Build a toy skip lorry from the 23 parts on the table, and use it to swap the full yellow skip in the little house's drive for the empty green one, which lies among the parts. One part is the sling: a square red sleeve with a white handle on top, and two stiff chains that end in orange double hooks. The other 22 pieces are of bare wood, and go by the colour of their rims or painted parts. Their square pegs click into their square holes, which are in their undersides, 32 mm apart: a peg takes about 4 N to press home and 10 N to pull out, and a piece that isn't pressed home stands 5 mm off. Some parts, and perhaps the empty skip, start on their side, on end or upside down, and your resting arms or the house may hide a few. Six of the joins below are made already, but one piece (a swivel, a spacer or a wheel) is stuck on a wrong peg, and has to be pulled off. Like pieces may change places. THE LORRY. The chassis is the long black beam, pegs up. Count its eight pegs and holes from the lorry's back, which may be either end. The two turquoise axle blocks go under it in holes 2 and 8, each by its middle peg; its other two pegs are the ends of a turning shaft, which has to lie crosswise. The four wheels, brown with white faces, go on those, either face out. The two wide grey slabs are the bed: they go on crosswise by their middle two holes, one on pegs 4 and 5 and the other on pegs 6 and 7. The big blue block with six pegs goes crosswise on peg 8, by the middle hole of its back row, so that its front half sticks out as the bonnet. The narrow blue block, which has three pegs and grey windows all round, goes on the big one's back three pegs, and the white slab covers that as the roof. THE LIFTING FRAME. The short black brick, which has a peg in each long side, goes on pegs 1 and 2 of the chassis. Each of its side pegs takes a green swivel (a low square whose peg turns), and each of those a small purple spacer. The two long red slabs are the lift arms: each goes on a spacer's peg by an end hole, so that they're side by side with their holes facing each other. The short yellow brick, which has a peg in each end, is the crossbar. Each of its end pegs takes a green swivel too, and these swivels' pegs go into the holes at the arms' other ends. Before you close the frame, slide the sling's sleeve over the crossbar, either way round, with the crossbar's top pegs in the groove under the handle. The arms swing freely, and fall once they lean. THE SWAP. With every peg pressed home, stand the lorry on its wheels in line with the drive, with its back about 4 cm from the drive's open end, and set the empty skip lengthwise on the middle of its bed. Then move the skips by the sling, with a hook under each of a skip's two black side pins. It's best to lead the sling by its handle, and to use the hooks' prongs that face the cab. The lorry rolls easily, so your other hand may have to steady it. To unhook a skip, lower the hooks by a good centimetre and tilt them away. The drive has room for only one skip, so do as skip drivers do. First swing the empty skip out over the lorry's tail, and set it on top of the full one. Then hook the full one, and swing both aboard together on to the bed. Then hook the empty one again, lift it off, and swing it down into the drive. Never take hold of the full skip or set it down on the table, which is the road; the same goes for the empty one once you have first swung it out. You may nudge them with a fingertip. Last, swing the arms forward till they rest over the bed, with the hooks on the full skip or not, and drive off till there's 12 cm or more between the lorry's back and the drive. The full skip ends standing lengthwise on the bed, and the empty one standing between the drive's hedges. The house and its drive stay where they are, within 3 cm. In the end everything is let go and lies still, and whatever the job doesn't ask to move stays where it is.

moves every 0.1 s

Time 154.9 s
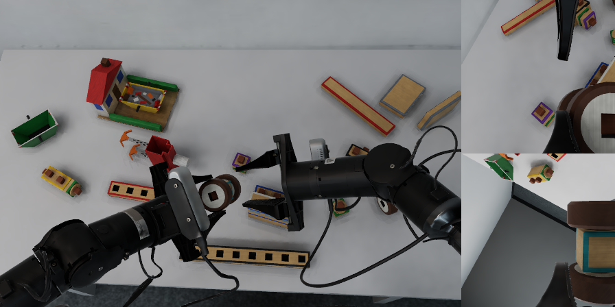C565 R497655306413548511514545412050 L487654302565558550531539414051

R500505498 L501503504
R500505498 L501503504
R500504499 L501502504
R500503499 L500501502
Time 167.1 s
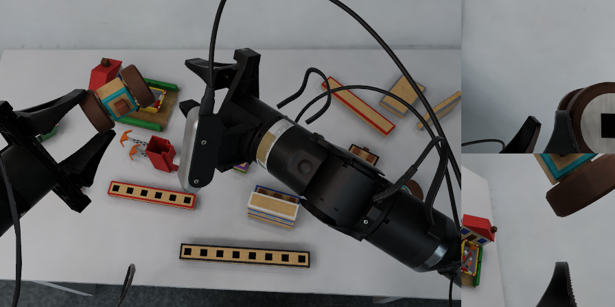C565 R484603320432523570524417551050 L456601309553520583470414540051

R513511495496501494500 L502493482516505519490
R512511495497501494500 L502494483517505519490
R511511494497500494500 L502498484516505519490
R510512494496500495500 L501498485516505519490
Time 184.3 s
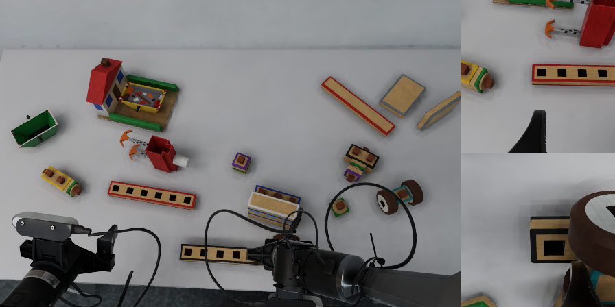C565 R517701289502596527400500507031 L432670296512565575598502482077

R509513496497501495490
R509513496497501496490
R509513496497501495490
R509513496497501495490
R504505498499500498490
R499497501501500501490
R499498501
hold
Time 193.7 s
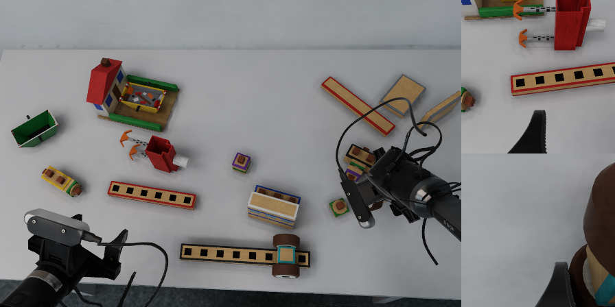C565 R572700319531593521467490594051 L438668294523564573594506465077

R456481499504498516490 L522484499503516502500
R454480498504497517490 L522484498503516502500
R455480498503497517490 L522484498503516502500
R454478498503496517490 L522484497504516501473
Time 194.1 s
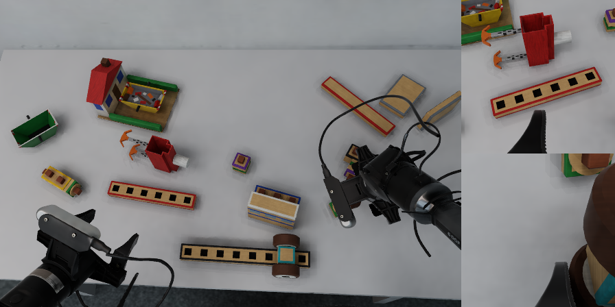C565 R559696318515596524468482593051 L445663293534562571586510450071

R454476497503496517490 L522484497504516501473
R455476496504496517490 L521483497504515501486
R455475494503495517490 L521483497505515501500
R454474493503495518490 L522482497505515500500
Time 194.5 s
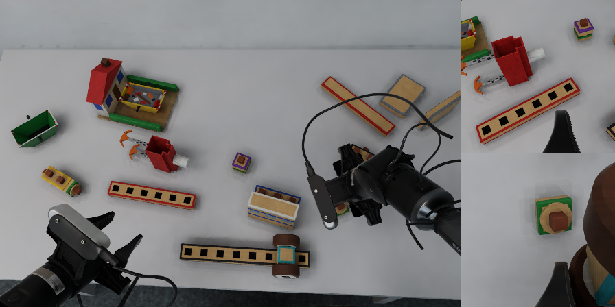C565 R546691316498597525469475592051 L451660292544560567576514437051

R454472493503495518490 L521483497506515500500
R454471492503495518490 L521481497506515500500
R455470491504494518490 L521481498507515499500
R455470491504494519490 L521480498507515499500
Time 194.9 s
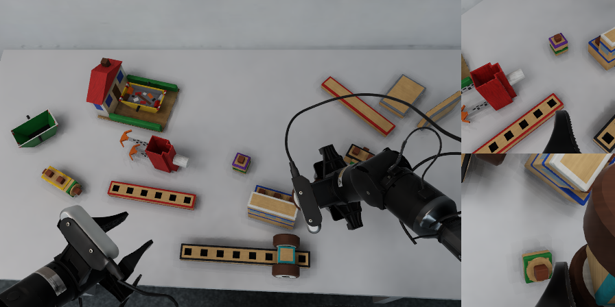C565 R534685313480595526470469590051 L457656290554557562565519426051

R456468490503494519490 L521480498507515499500
R456467489503494519490 L521480498507515499500
R457466488503494519490 L520481499507514498500
R457465486503494519490 L519482498507514498500
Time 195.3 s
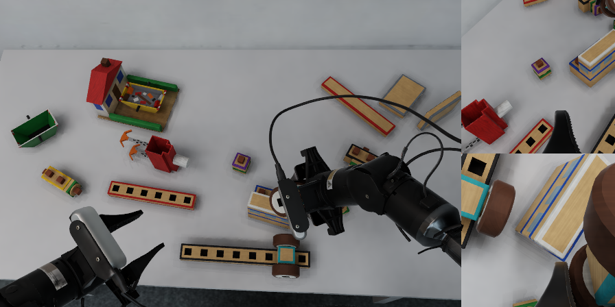C565 R521678309463590524472464589051 L463651288563552557553525419051

R458463485503494519490 L519483498507515499500
R459463485502494519490 L519483497507515499500
R461461484502495519490 L520482496507515498500
R462460483502495520490 L519482496507514498500
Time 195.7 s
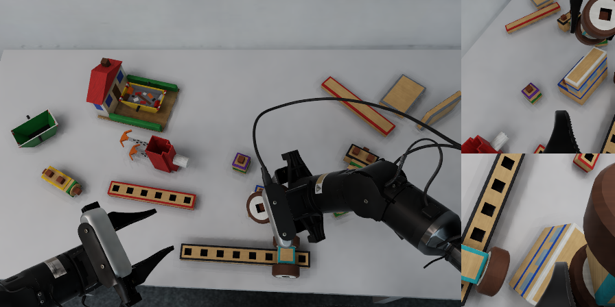C565 R509670304447582521474460588051 L469647287572548551540532414051

R464459483502495520490 L519482497507513498500
R465457482502495520490 L518482498508512498500
R467456481501495519490 L518481498508512497500
R470457481501495518490 L516481499508511497500
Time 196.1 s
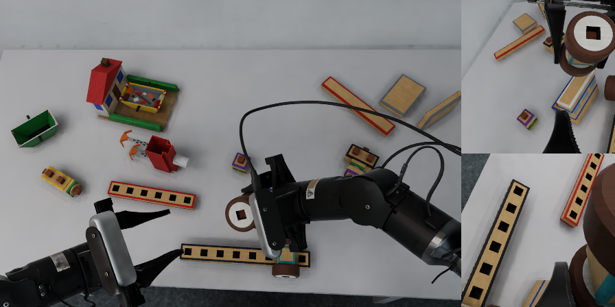C565 R499661299432571518477457587051 L474643286579543544528538412051

R478465487502496515490 L512484500506508497500
R482468488502497513490 L511486499505507497500
R484469489502498512490 L510488499504506497500
R485469489502498511490 L509488499504505498500
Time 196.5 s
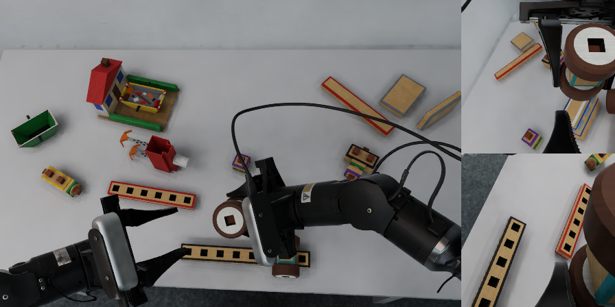C565 R494655295425564515479455587051 L476640285582539541523543413051

R487471491502498511490 L508488499504505498500
R489473492502498510490 L507489501503504498500
R491476493502498509490 L506490502503503498500
R492477493502499508490 L506491501502503498500
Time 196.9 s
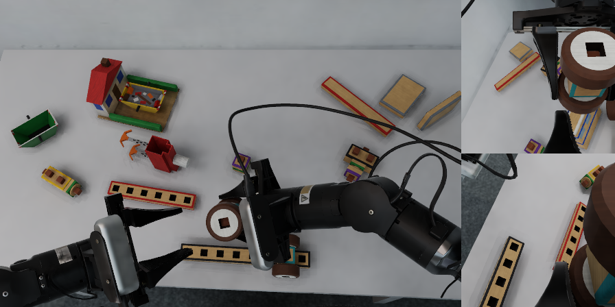C565 R491652293421559513481455587051 L478638285584537539519546413051

R492477494503499508490 L506491501502503498500
R492477494503499507490 L506491501502503497500
R492477494502499507490 L505491501502503497500
R494480495502499506490 L504492501501502498500
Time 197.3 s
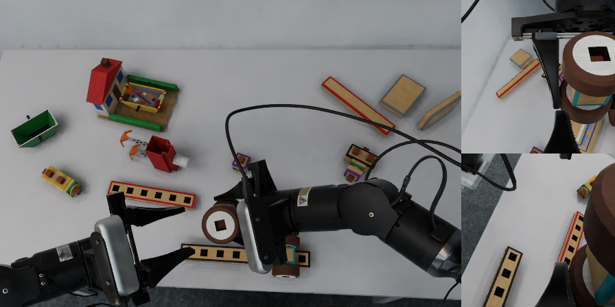C565 R490649292419557513481454587051 L479637284586535538518548414051

R496482497502499506490 L503494500
R497484498503499505490 L503495500
R497484498503499505490 L502496501
R498485498503500504490 L502496501
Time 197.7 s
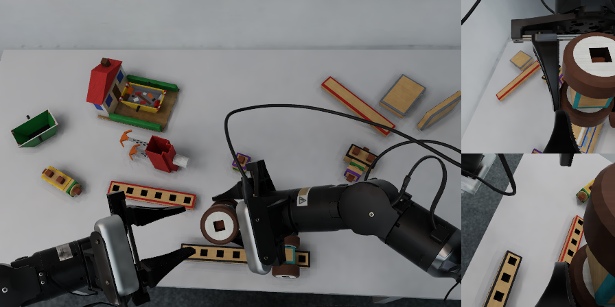C565 R489648292418556512482454587051 L479636284586535537518548414051

R498485498502500504490 L502497501
R498488499502500504490 L502497500
R498492499 L501498500
R499496499
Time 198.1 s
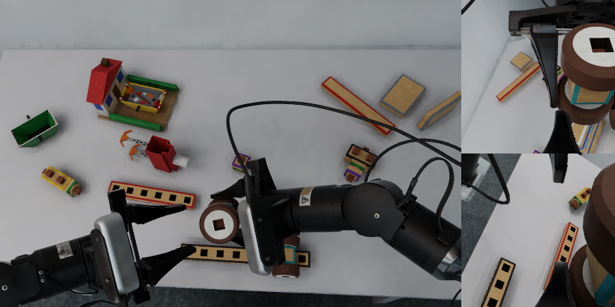C565 R489645292416553514483452586051 L480635285586535537518548414051

hold
hold
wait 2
L507504503499500499500
L512506505498501499500
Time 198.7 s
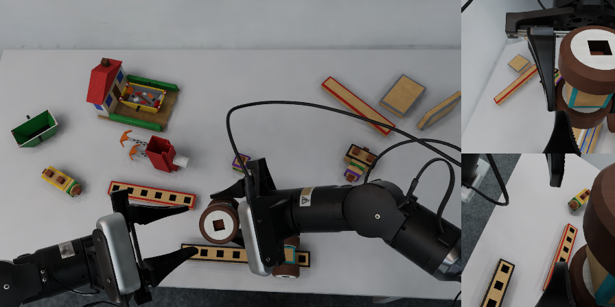C565 R489645291416552514484451586051 L481635284587534535517547413051

L512507508
L510508509
L508508508
L507509507
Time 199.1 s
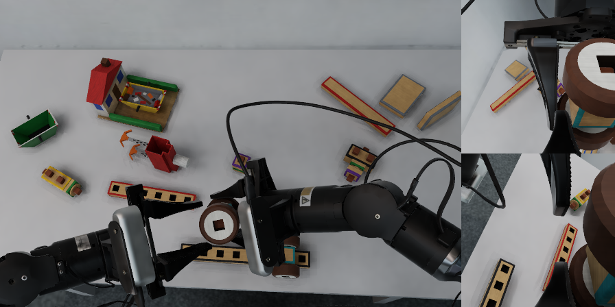C565 R489645291416552514484451586051 L485636286588533534516546413051

L503509506
L503509505
L504509505
L505509506
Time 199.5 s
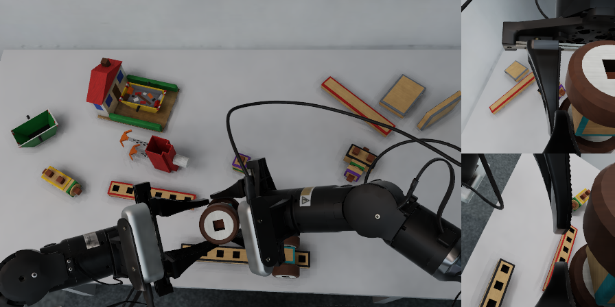C565 R489645291416552514484451586051 L487637287588533534517545413051

L504509506
L502507504500498501460
L500506503500498501460
L499506502500498501465
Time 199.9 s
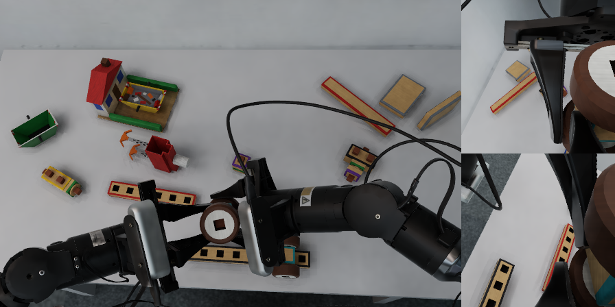C565 R489645292416552514484451586051 L489637288588533535518545413031

L499507501500499501471
L499507501500499501471
L498507501500499501471
L498506501
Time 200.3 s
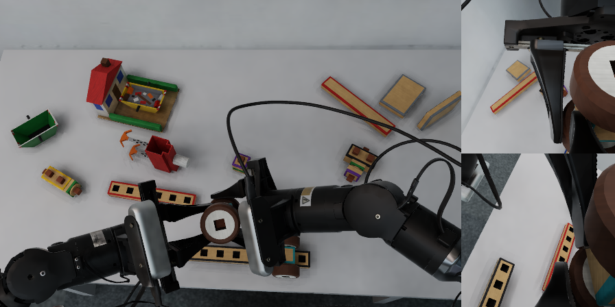C565 R489645292416553514483451586051 L489637288588533535518545413031

L498505501
L499505501
L499504500
L499504500
